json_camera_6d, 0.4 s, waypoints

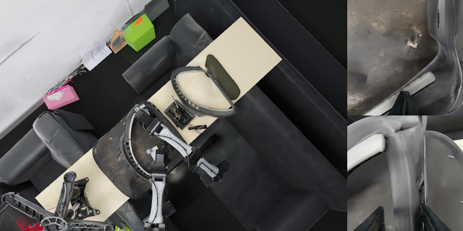R -176 11 1329, -36 -19 91, 80 -57 19, 35. L -67 243 1324, 2 -21 98, 82 -55 -14, 0. Camera 1466, 0 -8 -100
{"right": {"position": [-0.176, 0.011, 1.329], "rotation": [-0.485, -0.798, -0.357, 0.798, -0.571, 0.192], "gripper": 0.035}, "left": {"position": [-0.067, 0.243, 1.324], "rotation": [-0.570, -0.806, -0.159, 0.821, -0.553, -0.139], "gripper": 0.000}}

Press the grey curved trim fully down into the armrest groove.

{"right": {"position": [-0.185, 0.011, 1.287], "rotation": [-0.296, -0.855, -0.426, 0.835, -0.448, 0.319], "gripper": 0.036}, "left": {"position": [-0.063, 0.250, 1.311], "rotation": [-0.577, -0.793, -0.195, 0.816, -0.551, -0.174], "gripper": 0.000}}
